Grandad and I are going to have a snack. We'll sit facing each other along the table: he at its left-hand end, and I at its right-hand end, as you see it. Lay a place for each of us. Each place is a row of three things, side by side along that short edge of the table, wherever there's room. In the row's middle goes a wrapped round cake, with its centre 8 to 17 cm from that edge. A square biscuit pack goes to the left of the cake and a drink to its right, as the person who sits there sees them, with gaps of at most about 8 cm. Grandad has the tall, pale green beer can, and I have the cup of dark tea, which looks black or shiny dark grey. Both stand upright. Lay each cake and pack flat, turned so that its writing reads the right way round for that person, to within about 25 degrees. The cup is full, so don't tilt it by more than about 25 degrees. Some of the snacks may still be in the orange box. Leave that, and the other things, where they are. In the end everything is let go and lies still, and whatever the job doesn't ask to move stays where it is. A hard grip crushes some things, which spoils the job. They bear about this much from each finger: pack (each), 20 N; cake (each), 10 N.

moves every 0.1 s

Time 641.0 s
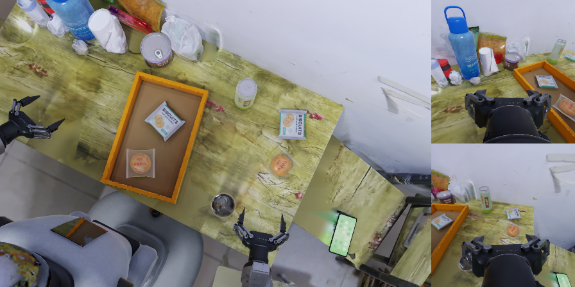C581 R530798251516558580598498482102e460759122 L381798324556557560574498433102e312752193

L512500500
L524500501
L544497501499501501500e489512526
L555497502e486520539
L567495500499502501500
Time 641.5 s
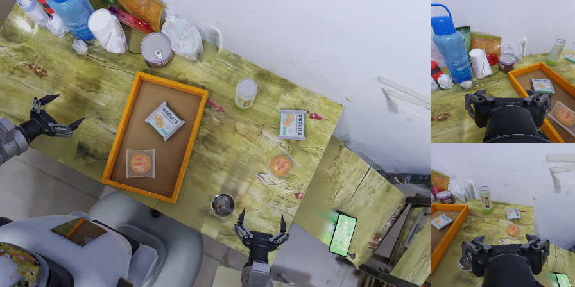C581 R530798251516558580598498482102e460759122 L398798326554559560575499434102e308758207

L570496500498501501500
L572499498498502503500e466502631
L574501498498502503500e498516636
L575502499498502503500e529528628
L573502500499501504500e554533608
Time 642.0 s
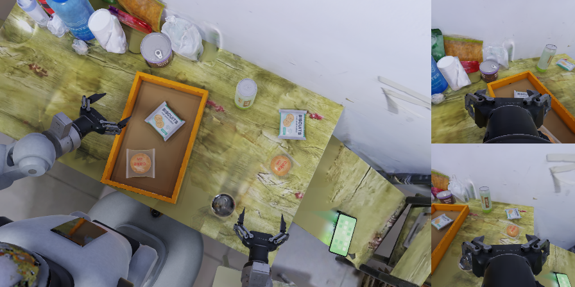C581 R530798251516558580598498482102e460759122 L432798326552563558575498434102e306765260

L572502502499501503500e569533586
L572501502499502502500
L569502504499501502500
L569503503498500502500e578516540
L567504505
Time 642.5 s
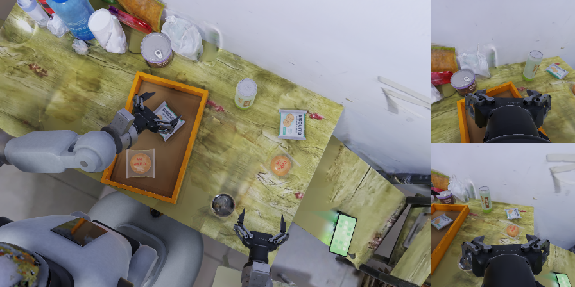C581 R530798251516558580598498482102e460759122 L468798327551566556575499434102e344778289

L567505505499500502500
L566507504498500503500e573499519
L566506505498499503500e571490520
L559506507499499503500
L553508504499499503500
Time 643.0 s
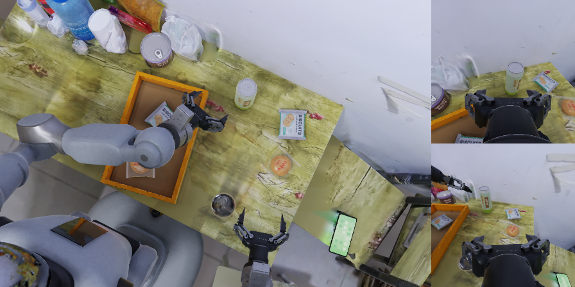C581 R530798251516558580598498482102e460759122 L501799328548569554575499434102e378778297

L540507505499499503500
L531505504e529479516
L514504504e512482517
L504500504
L499502501
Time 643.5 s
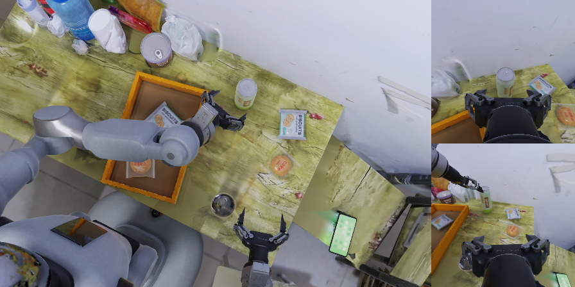C581 R530798251516558580598498482102e460759122 L511801328547570553575500434102e390772300

hold
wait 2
L504507506
L508514511
L514523518500500500492e505485514
L519529521500500500492e510480516
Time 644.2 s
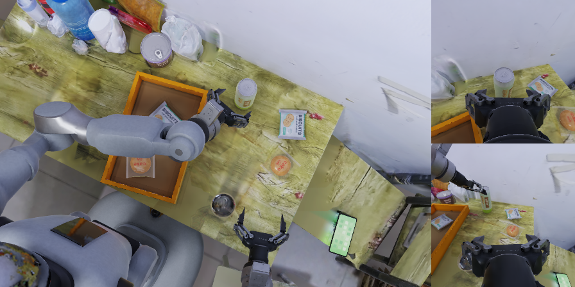C581 R530798251516558580598498482102e460759122 L516807332548570553575499433098e391769303

L516530527501499502487
L514530524500499502491
L513522516500500500484e512486508
L508517514500499500484e509483511
L504508510501500501484
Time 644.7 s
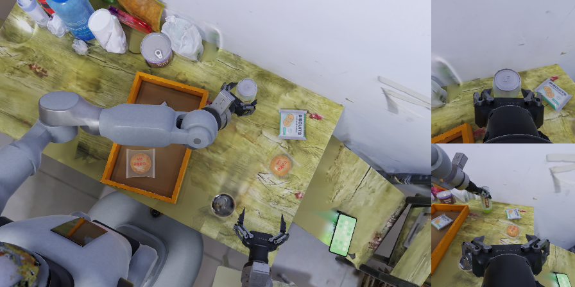C581 R530798251516558580598498482102e460759122 L522818342547571553575500434075e396762307

L501503504500500501484
L502500498500500500484
L501500498500500500484e502488508
L500500500500500500489e501485511
L500500500500501500492
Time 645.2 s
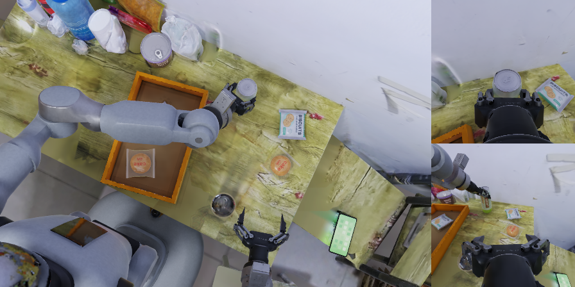C581 R530798251516558580598498482102e460759122 L523819342547571553575500434062e397759310

L500494500500500500492
L500488500
L501480500
L503472502e502479514
L504478502e502481512
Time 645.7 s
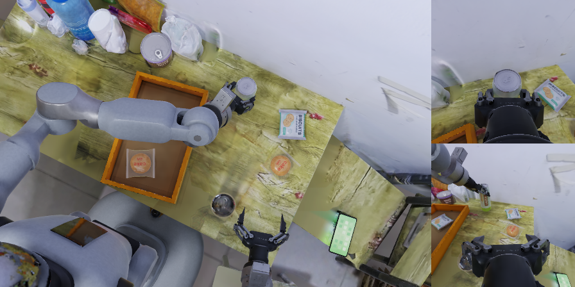C581 R530798251516558580598498482102e460759122 L522813342546572553575500434062e397756311

L503487502
L501497500
L501497500
L501497500
L501497500
L501496501
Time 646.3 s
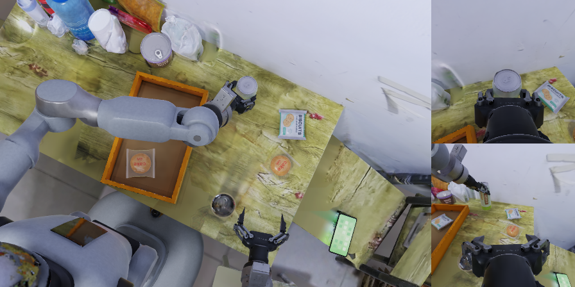C581 R530798251516558580598498482102e460759122 L523812342546571553575500434062e397754313

L501497502
hold
hold
hold
L495489500
L490478500
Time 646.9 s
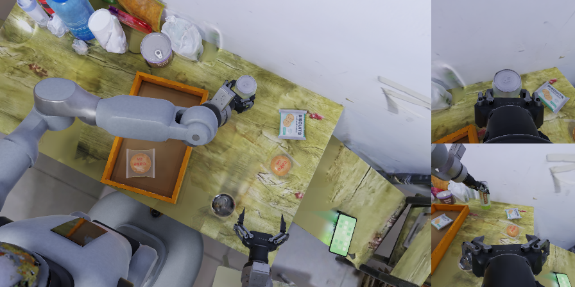C581 R530798251516558580598498482102e460759122 L521810342546571553575500434062e395753314

L477464499
L467457497
L451466496e453484519
L442476493e443485517
L434491493
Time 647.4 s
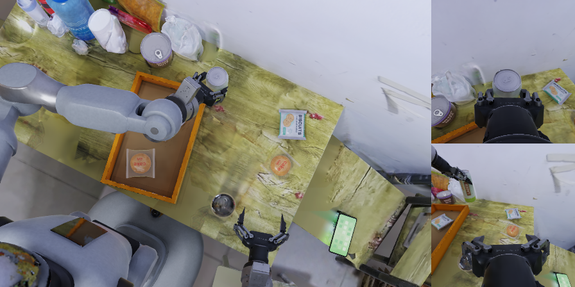C581 R530798251516558580598498482102e460759122 L497795343545571554576501435062e373747321

L435499490
L434503489
L434501491
L434501492
L434501492
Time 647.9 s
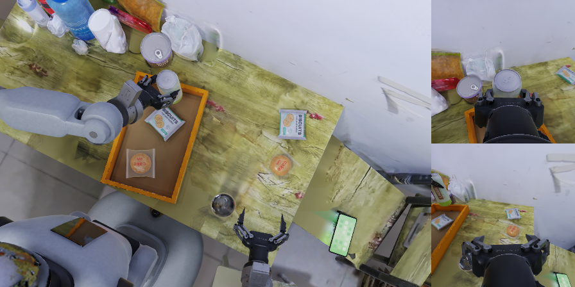C581 R530798251516558580598498482102e460759122 L462797341546571553576500435062e338741316

L434502492
L434502492
L433503493
L432504493
L432504493e443452447
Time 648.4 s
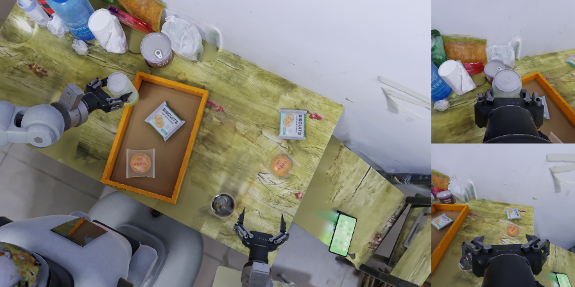C581 R530798251516558580598498482102e460759122 L427798339547571553575500434062e304722297

L432504493
L432504494
L431504496
L430507495
L429506496
